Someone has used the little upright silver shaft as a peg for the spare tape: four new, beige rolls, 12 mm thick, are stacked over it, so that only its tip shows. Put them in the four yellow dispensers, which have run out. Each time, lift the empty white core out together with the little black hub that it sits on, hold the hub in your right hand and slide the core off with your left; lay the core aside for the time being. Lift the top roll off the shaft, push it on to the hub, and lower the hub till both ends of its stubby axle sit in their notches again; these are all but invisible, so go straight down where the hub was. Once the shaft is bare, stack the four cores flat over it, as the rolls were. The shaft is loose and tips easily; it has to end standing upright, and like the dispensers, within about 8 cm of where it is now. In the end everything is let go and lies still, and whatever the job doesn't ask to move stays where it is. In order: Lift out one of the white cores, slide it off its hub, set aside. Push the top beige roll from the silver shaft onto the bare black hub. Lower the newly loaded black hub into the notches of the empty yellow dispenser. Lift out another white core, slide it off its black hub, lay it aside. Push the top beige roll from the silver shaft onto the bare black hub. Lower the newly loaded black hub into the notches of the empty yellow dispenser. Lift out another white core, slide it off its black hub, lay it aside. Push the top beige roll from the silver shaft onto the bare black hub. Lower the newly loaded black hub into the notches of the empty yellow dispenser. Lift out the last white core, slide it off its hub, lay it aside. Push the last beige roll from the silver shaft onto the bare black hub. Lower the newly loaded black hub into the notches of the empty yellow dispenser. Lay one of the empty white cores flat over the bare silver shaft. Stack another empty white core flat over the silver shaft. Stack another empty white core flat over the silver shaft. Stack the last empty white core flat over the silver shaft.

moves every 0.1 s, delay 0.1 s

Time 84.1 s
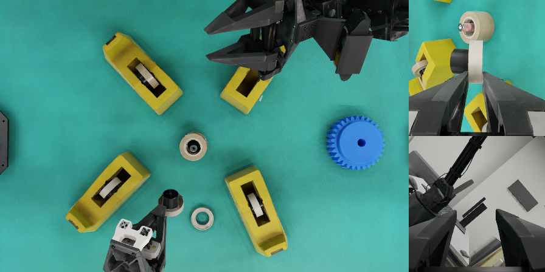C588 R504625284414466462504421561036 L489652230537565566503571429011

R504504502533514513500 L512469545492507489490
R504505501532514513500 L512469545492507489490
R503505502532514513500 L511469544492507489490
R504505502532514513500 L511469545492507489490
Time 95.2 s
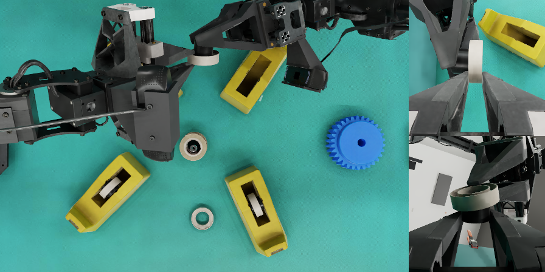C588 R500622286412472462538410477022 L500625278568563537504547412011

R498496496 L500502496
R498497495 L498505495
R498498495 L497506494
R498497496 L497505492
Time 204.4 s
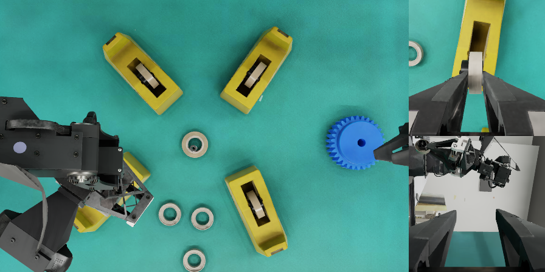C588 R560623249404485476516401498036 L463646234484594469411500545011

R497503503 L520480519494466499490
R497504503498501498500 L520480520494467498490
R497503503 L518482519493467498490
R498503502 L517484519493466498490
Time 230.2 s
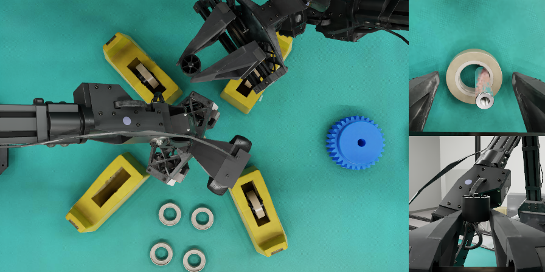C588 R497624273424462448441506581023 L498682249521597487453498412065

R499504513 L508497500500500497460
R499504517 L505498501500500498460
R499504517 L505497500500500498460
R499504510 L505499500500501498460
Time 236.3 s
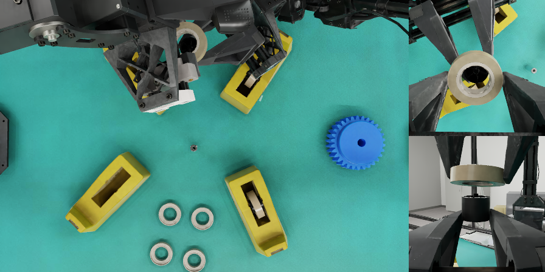C588 R497625279424463448441506581023 L499616280539592511529499404047

L496504498
L496506499
L496506498
L499505499
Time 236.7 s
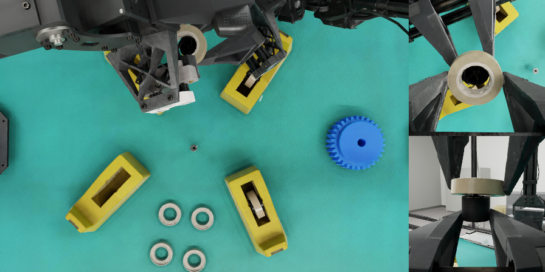C588 R497625279423463448442506581023 L499619280539591511529499404047

L502502500500500499490
L503502500
L504504500
L504505501499500502490
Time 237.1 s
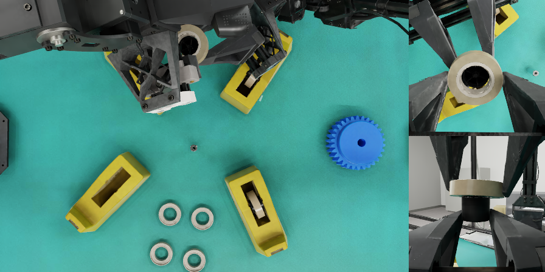C588 R497625279423463448442507581023 L500619280539591511529499404047

L503504500498500505490
L502503500497500508490
L501504498497500510490
L500505498497500511490
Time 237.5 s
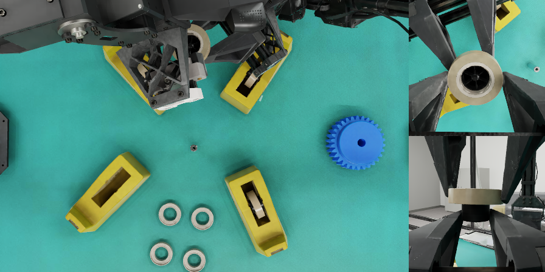C588 R497624279423462448442506581023 L500620281532594509529499404047

L499506498498500508490
L497507497498500505490
L497508497499500503490
L497509498499500503490
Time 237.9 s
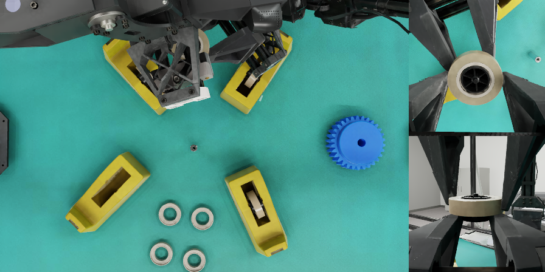C588 R497625279423463448442507581023 L499622280525597507529499404047

L497509498499500503490
L497510498
L497511497500500502490
L496513498
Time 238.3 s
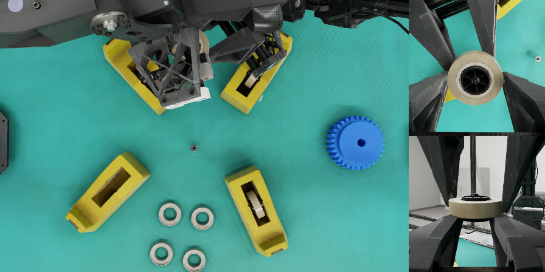C588 R497625279423463448442507581023 L499623280525597506529499404047

L496515498
R501497500 L500500500500500500490
R501497500 L500500500
R501498500
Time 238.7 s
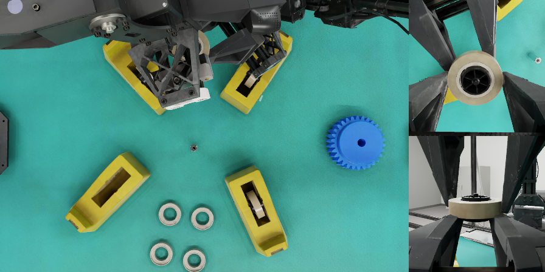C588 R497625279423463448442507581023 L500623280526596507529499404047

L499502500
L499502500
hold
L500502500500500500516
L499502501500500500516
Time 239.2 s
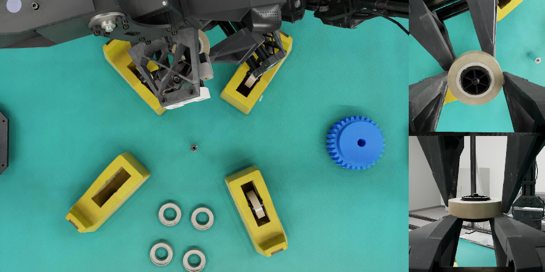C588 R497625279423462448442507581023 L500623280526596507529499404047

L499501501500500500514
L499502500
L499503499
L499502499
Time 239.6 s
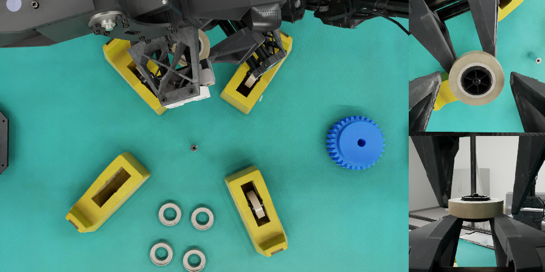C588 R497625279423462448442507581023 L500623281526596507529499404061

L500502499
L497494500501501498500
L495487499502503495500
L492480498502505492500
L489475497502505490500
R501499498511505508490 L486483494504503482500
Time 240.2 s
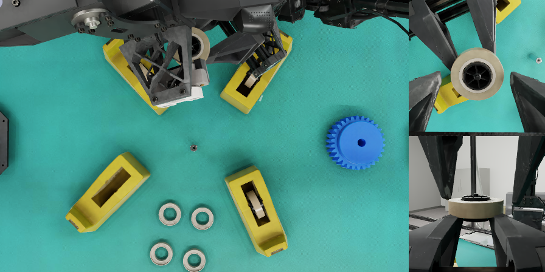C588 R497625279423462448442507581023 L499618281532594507524499403061

R501500499521512516490 L483493491505501474500
R501500499534519525490 L484501488506500470500
R501500498542523531490 L485507487506500470500
R501500499546525534490 L496515491503501482500
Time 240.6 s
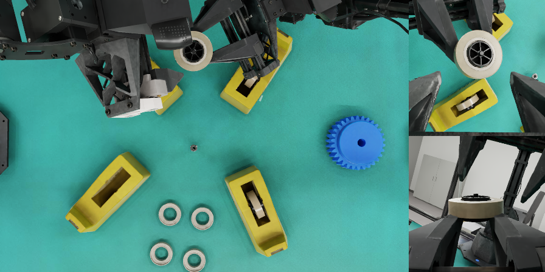C588 R497625280424461448464458584023 L494617278560579513524498403061

R500500499547525535490 L506518495501501492500
R499501499547525535490 L510518497
R500501499547524535490 L511516498
R500502501538520528490 L507512496
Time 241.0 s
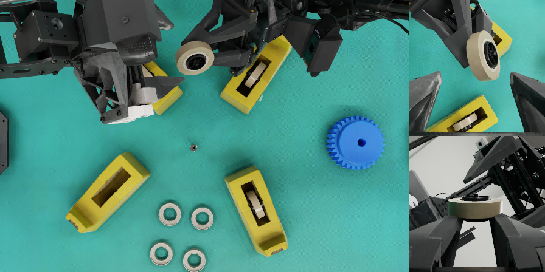C588 R496624281425460447518411542023 L497621279566574514523498403061

R499503502530517522490 L504509496
R499502501516509512490 L502506496
R500502502505504504490 L501504495
R499503502 L501504495
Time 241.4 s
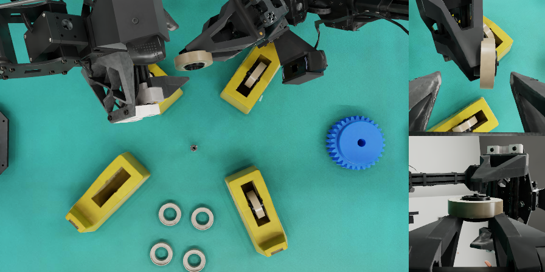C588 R496623282426460446539409514023 L497622279566574514523498403061

R499503502 L501505496
R500501501 L501505496
R499502501 L501505495
R500502501 L501505496
R499502502 L501504496
R499503502 L501505495
R500502502 L501504496
R500503501 L501504496
R500502501 L501505495
R499502501 L501504495
R500502501 L501505496
R499502502 L501505496
R499502501 L501505495
L501505495
L500506496
R500501502 L501504496
L501505495
R499502501 L501504495
R499502501 L501505497
R500502501 L501505497
L500506496
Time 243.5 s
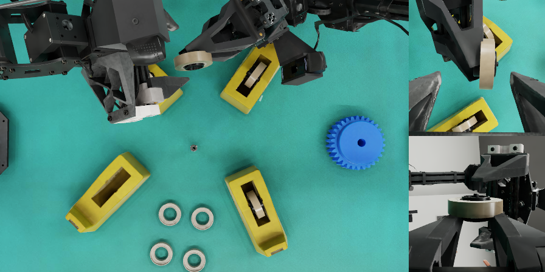C588 R496623282425460447539409514023 L497622279566574514523498403061

R499503501 L501504496
R500502501 L501503492500503499460
L502499488500505498460
R500502501 L502501488500504499460
R500502501 L500500492500502499472
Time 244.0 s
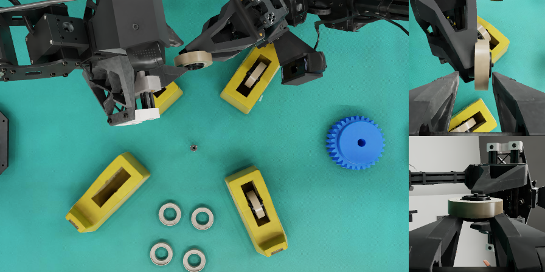C588 R496623282425460447539409514023 L498622276567573512520498402014

L499499495500501499485
R499502501 L499502496500501500489
L499499496500500499489
L499501496500500499489
R500502501 L499500497
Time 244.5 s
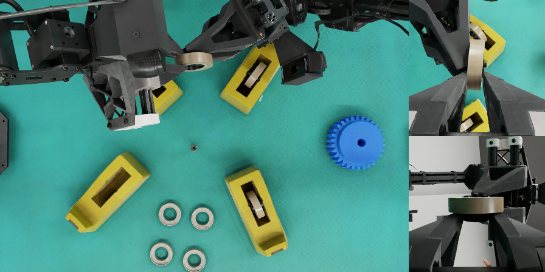C588 R496623282425460447539409514023 L498622276568573512520498402012

L499500497
R499502500 L499500497
L499501497
L499500496
L499501496
L499500497
L499500497
L499500497
L499500496
R500502500 L499500496
R500502500 L499500497
L499501496
L499500496
L499500497
L499500496
R500502500 L499500497
L499499497
L499500496
L499500496
L500500496
R500501500500499500515 L499500496
R500500500501499501515 L499500496
R500500499500499500513 L499500497
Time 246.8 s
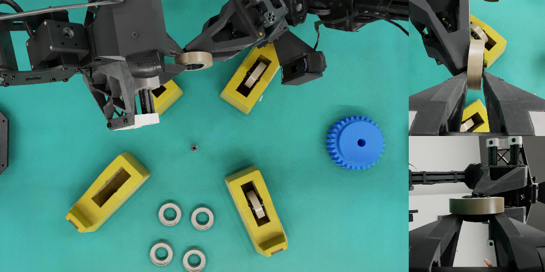C588 R496624282425460447539409514035 L498622276568573512520498402012

L499499497
R500498500 L499500496
R500498500 L500499496
R500497500 L499500496
L500500495
L499500496
R509502504 L499501496
R518506508500501500500 L499500496
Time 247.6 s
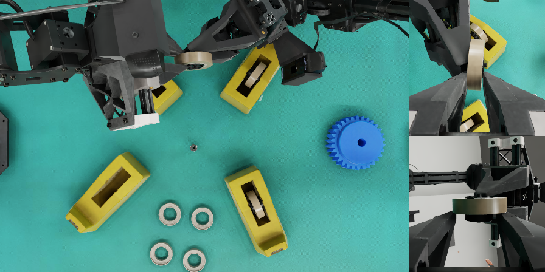C588 R497624282426460447538409515037 L498622276568573512519498402012

R534509506501502499500 L496500491499512501490
R546508504501504499500 L494500487499522503490
R553501489502507497500 L491503484498528504490
R554497476503509495500 L490504482497529505490
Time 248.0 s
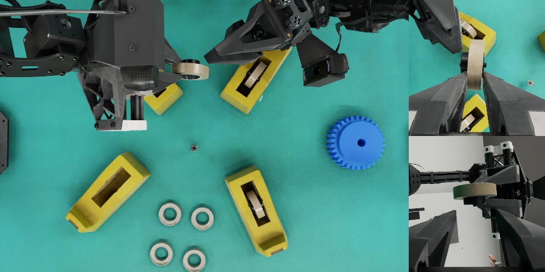C588 R512628281421463451536407512037 L495623271565576494491500400012

R554496468503509493500 L490506479498531506490
R554497466502510492500 L490506478499532506490
R554498467501510492500 L490507478499532506490
R553499469502511492500 L490505477500532505490
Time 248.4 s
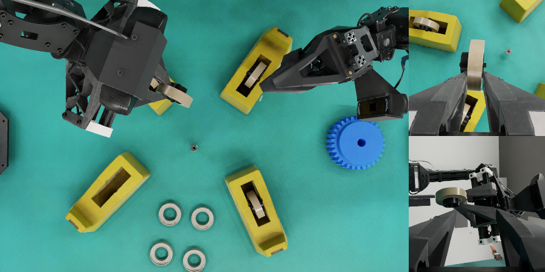C588 R528626269414471457529405507037 L490626264554580474457499410012

R552501469501511492500 L488506477501533505490
R552501469501511492500 L488506476502533505490
R551502469501510492500 L488507477503533506490
R549503470500510491500 L488507476503533505490
